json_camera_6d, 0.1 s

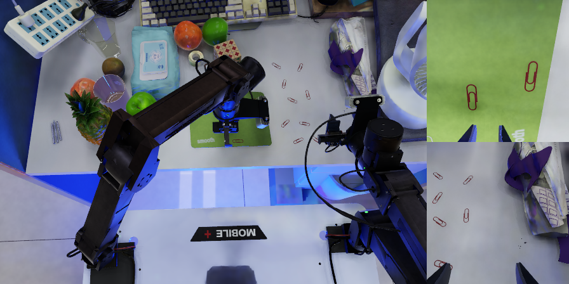R 310 -59 836, -9 -60 80, 100 -9 4, 53. L 27 -46 895, -1 33 94, 2 94 -33, 19. Camera 871, -1 -32 -95
{"right": {"position": [0.310, -0.059, 0.836], "rotation": [-0.045, -0.798, -0.601, 0.995, -0.088, 0.042], "gripper": 0.053}, "left": {"position": [0.027, -0.046, 0.895], "rotation": [1.000, -0.018, 0.016, 0.022, 0.945, -0.327], "gripper": 0.019}}

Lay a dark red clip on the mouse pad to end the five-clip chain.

{"right": {"position": [0.297, -0.082, 0.858], "rotation": [-0.078, -0.869, -0.489, 0.992, -0.117, 0.051], "gripper": 0.035}, "left": {"position": [0.001, -0.028, 0.884], "rotation": [1.000, -0.019, 0.015, 0.023, 0.947, -0.320], "gripper": 0.026}}
